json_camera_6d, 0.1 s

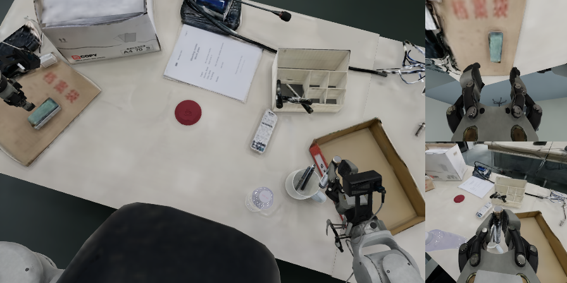R 294 56 751, -19 -83 52, 98 -20 4, 19. L -552 -120 917, 0 23 97, 77 62 -15, 60. Camera 1012, 0 -23 -97
{"right": {"position": [0.294, 0.056, 0.751], "rotation": [-0.068, -0.519, -0.852, 0.979, -0.197, 0.042], "gripper": 0.019}, "left": {"position": [-0.552, -0.120, 0.917], "rotation": [0.641, -0.746, 0.178, 0.767, 0.623, -0.151], "gripper": 0.060}}

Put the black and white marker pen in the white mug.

{"right": {"position": [0.265, 0.057, 0.755], "rotation": [-0.047, -0.478, -0.877, 0.979, -0.196, 0.055], "gripper": 0.000}, "left": {"position": [-0.552, -0.120, 0.917], "rotation": [0.641, -0.747, 0.177, 0.767, 0.623, -0.151], "gripper": 0.060}}
